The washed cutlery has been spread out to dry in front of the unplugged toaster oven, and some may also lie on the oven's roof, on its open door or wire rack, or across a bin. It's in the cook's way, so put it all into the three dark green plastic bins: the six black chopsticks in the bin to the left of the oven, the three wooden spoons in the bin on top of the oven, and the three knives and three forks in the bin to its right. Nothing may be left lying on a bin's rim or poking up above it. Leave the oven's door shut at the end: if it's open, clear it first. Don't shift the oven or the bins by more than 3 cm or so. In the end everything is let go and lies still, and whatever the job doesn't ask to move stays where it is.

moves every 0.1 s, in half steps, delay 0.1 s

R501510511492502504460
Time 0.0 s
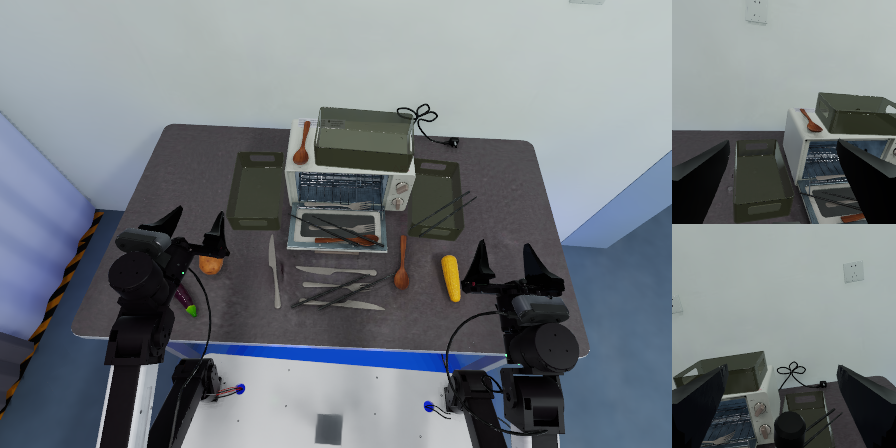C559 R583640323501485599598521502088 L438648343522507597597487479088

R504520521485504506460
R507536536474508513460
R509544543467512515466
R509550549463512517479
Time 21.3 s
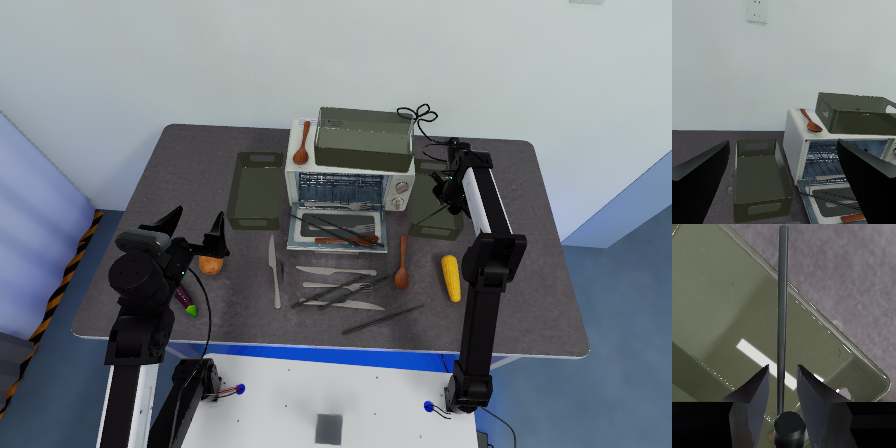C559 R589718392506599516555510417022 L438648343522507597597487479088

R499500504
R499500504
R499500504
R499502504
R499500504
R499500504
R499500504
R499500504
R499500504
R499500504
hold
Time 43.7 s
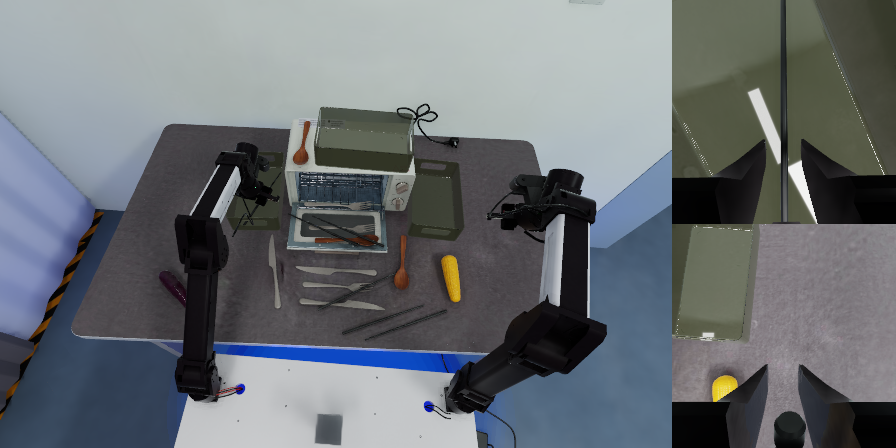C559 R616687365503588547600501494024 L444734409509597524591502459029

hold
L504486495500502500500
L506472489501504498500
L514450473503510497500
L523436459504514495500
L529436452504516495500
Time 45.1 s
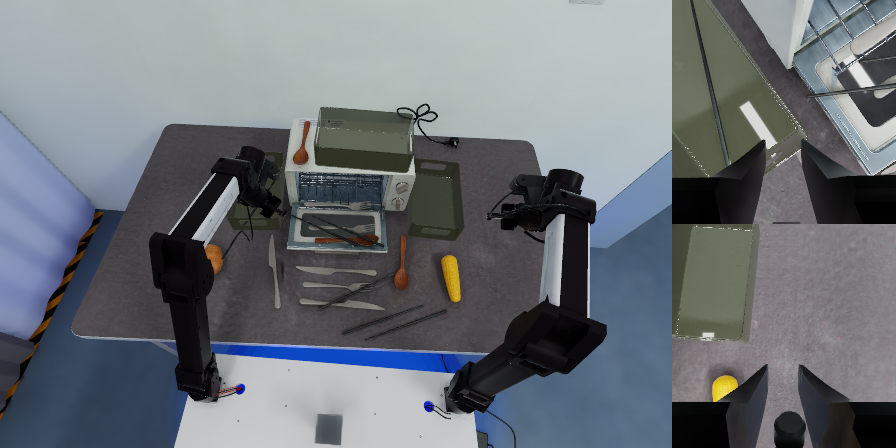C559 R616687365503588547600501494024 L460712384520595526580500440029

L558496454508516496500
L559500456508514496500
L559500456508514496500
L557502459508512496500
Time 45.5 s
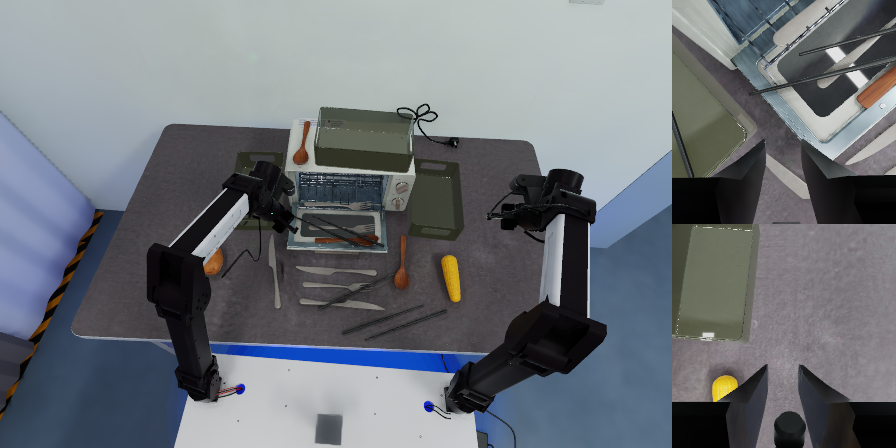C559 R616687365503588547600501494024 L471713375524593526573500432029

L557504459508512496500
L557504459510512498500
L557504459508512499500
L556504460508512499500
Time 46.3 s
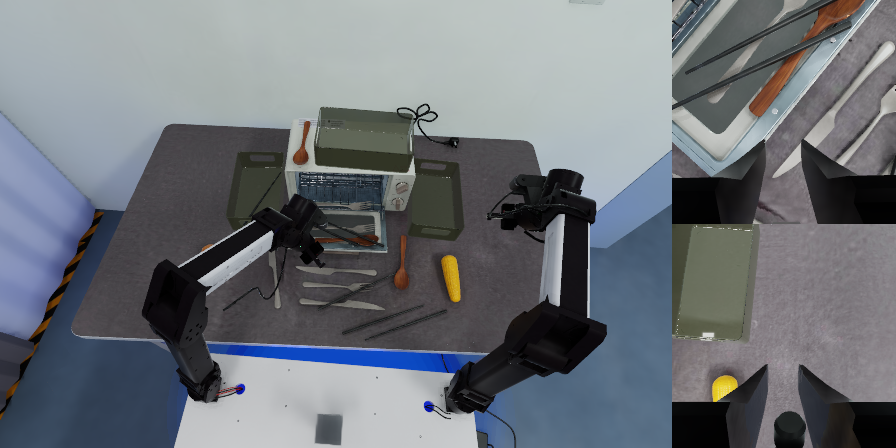C559 R616687365503588547600501494024 L492717356531591527560504420029

L556506460508512496500
L557506462508512496500
L557506459508512496500
L558506457510510498500
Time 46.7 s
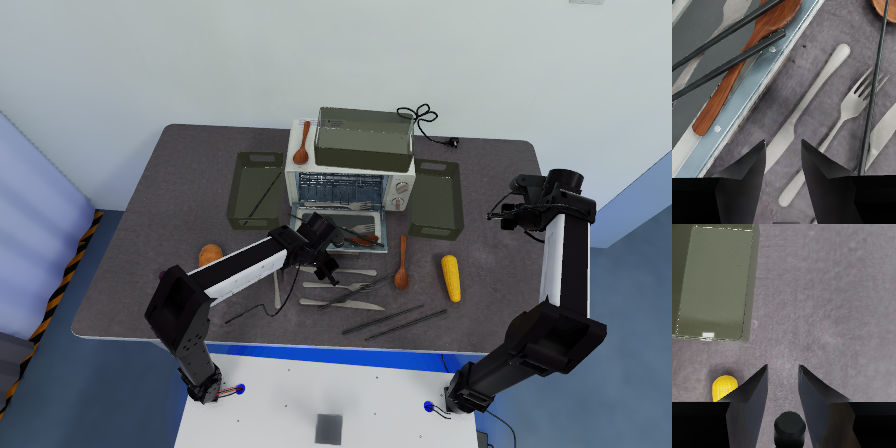C559 R616687365503588547600501494024 L502719347534590527553506415029

L557506459510510498500
L536500478507506498500
L532502483505506497500
L532506480504506498500
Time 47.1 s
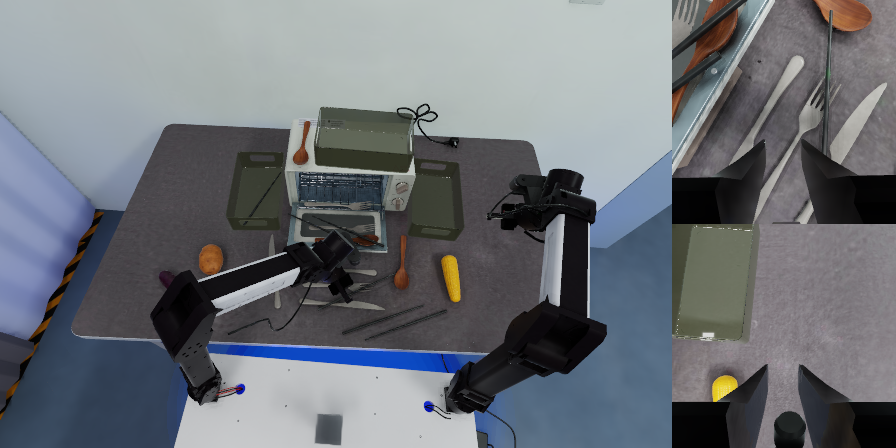C559 R616687365503588547600501494024 L510720341537589528548508412029

L536508475504506498500
L523504485
L518504491504502498500
L518504491506504499500
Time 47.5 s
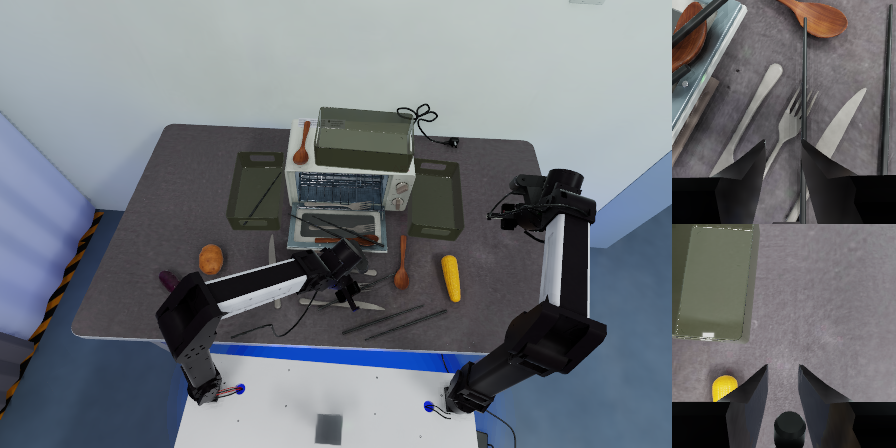C559 R616687365503588547600501494024 L515721337539588528544509411029

L522504489504504498500
L518504491
L515504494503502500500
L515502494
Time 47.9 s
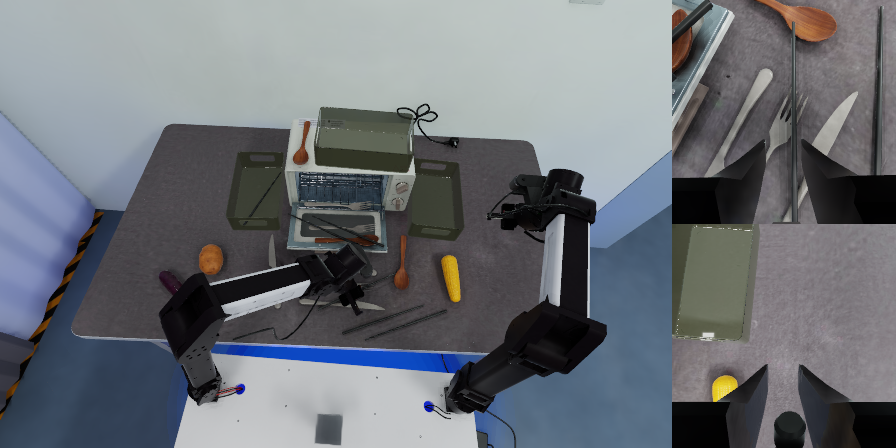C559 R616687365503588547600501494024 L518723335539588527542509410029

L516502493504502498500
L515500494504502498500
L511498499
L506500502
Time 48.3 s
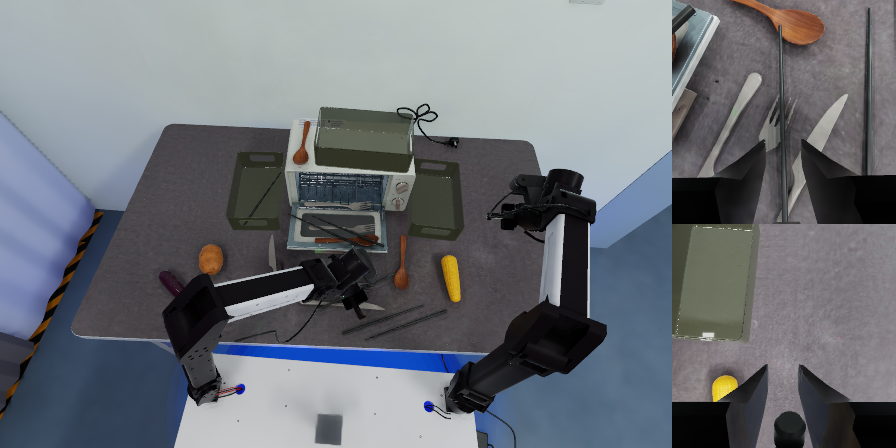C559 R616687365503588547600501494024 L520723333540588527540510409029

L505498504
L505496504
L505496504
L505496504
L505498504
L505498504
L503498503
L503498503
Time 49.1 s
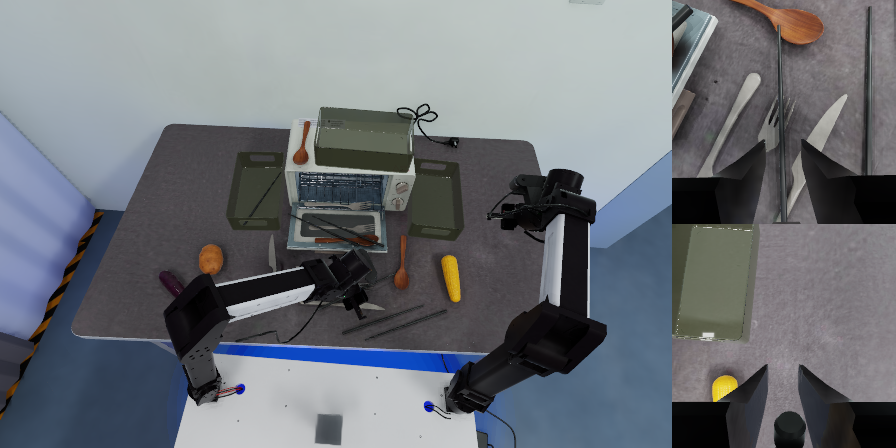C559 R616687365503588547600501494024 L520723333540588528541510409029

L503498503
L503498503
L503498503
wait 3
L502516504
L503532505
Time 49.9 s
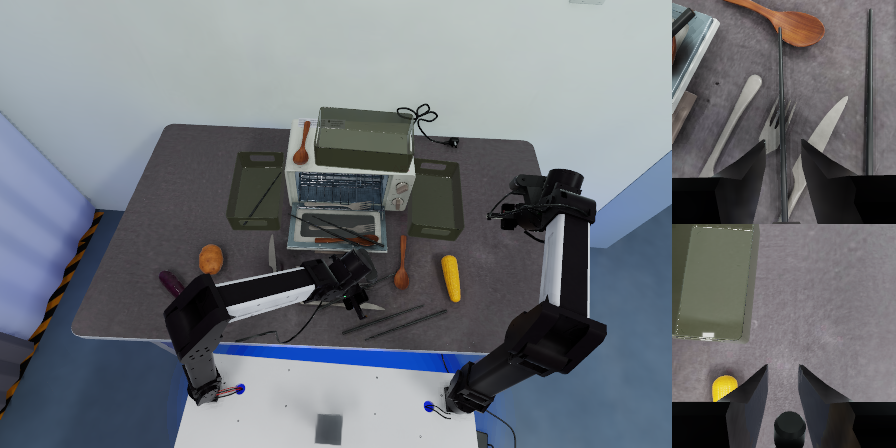C559 R616687365503588547600501494024 L521724334540587528541511409029

L499530504
L497526503
L499522504
L497526503
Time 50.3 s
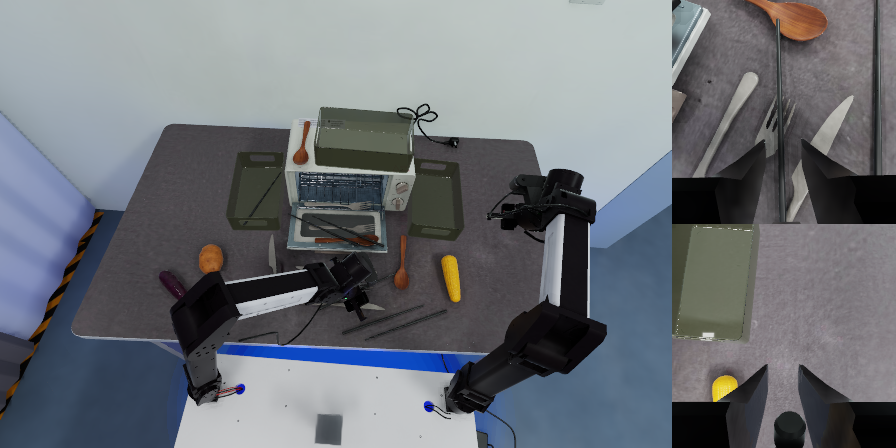C559 R616687365503588547600501494024 L521729334540587528541511409029

L496522502
L497518503
L497518503
L496518502
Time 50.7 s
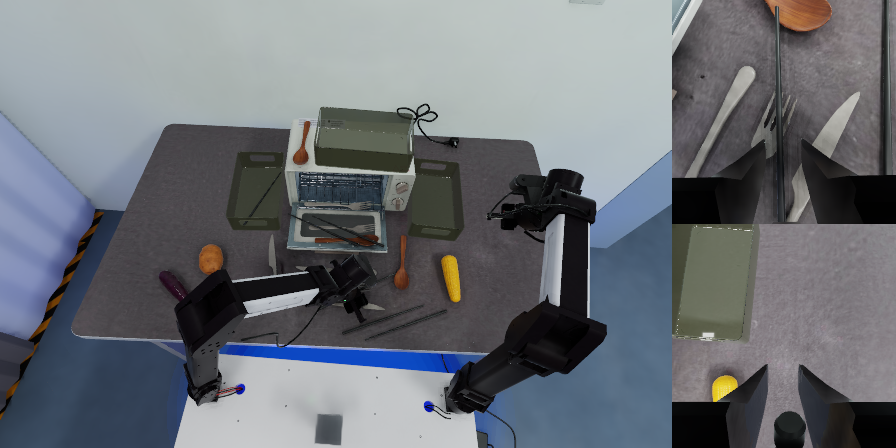C559 R616687365503588547600501494024 L521732334540587529541511409029

L496518502
L497512503
L496506502
L497502500
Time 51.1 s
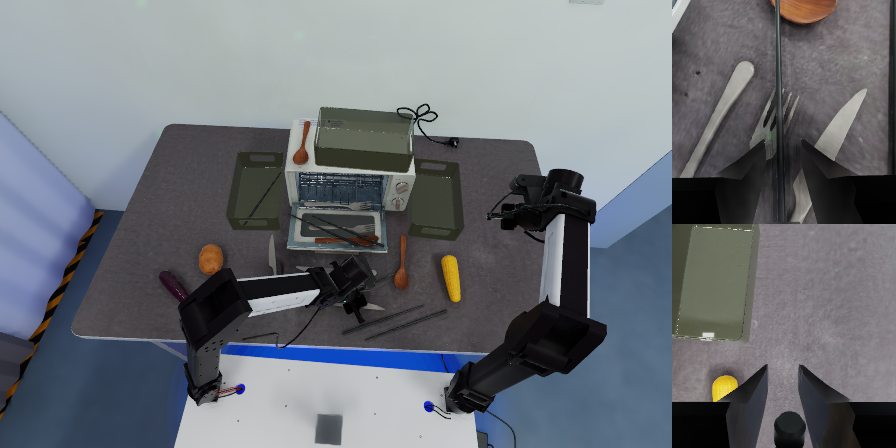C559 R616687365503588547600501494024 L521734334540587529541511409029

hold
hold
L497502500
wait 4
L498502499500500500471
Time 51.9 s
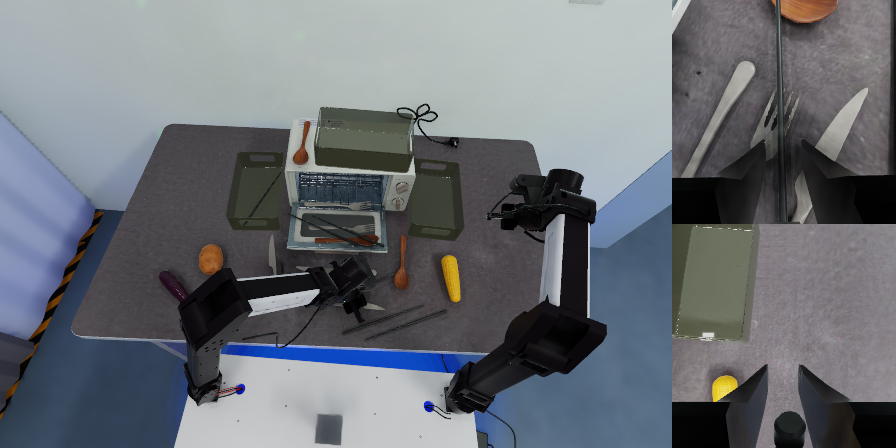C559 R616687365503588547600501494024 L520734335540587529541511409029

L498500499500500500471
L500500500500500500484
L502498501500500500496
hold
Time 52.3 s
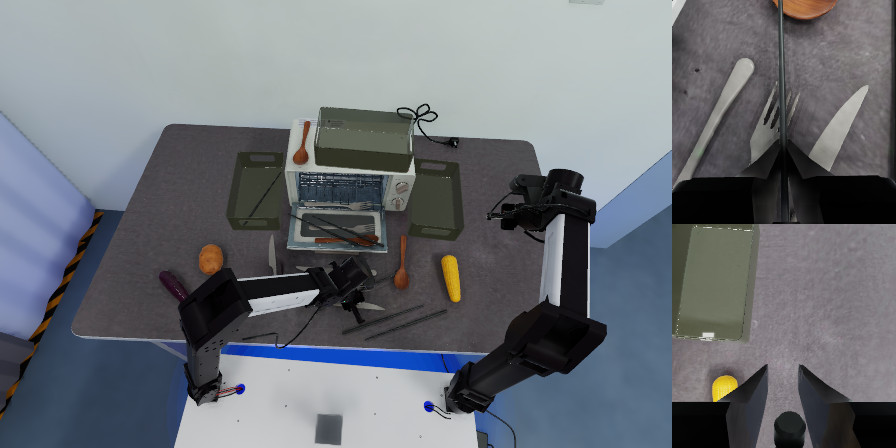C559 R616687365503588547600501494024 L520735334540587529541511409005

hold
L501482498
L503468497
L504432493
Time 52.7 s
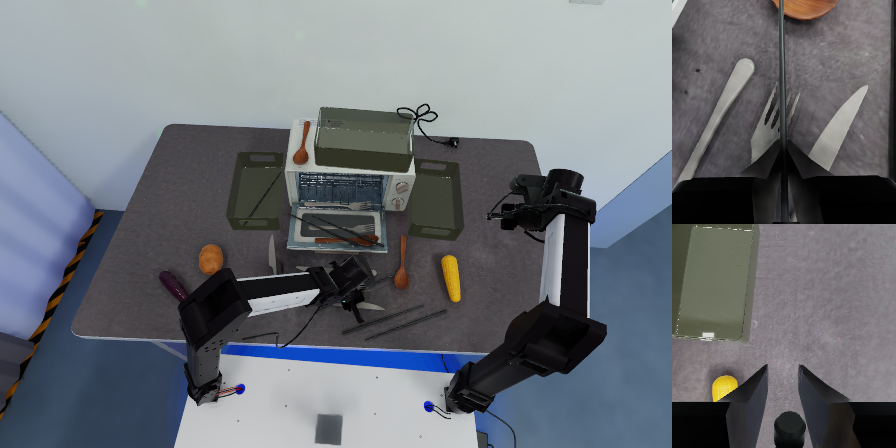C559 R616687365503588547600501494024 L520734334539588528541511409005

L503406490
L502432491
L498476493
L493504496
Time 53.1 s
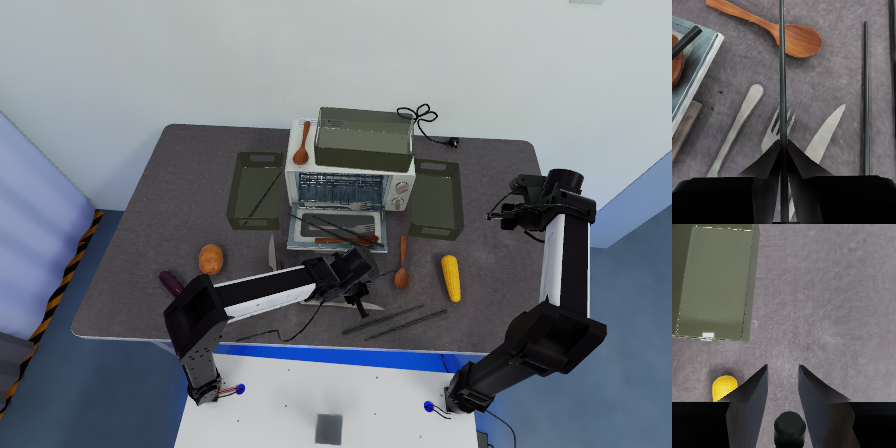C559 R616687365503588547600501494024 L521721333540587528540511409005

hold
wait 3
L488490506500496500496
L476480511500494500496
L455474520498488499496
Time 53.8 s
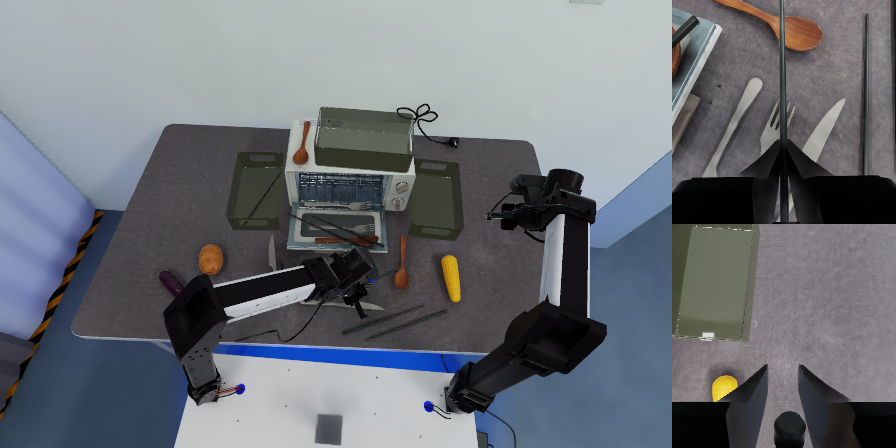C559 R616687365503588547600501494024 L519720334539587528541511410005

L439474528497484500496
L432478527496484502496
L430480526496484502496
L431484524497484500496
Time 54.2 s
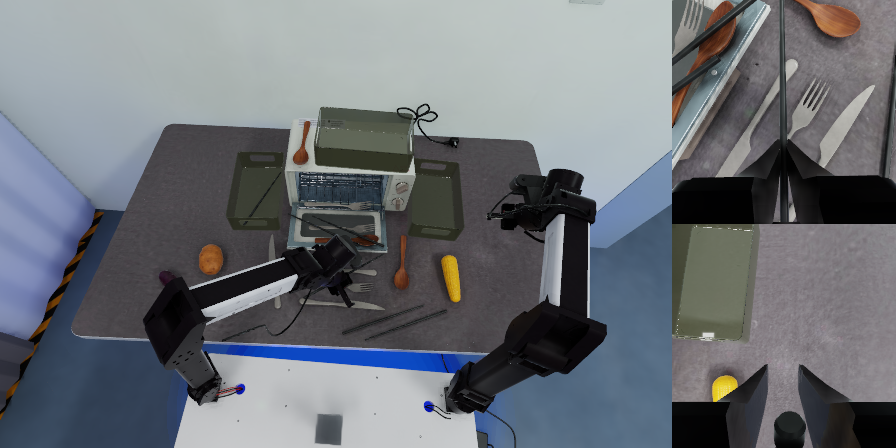C559 R616687365503588547600501494024 L508716339536588531550510414005

L431484524497484500496
L434486524497484500496
L433486525497484500496
L431488524497486500496
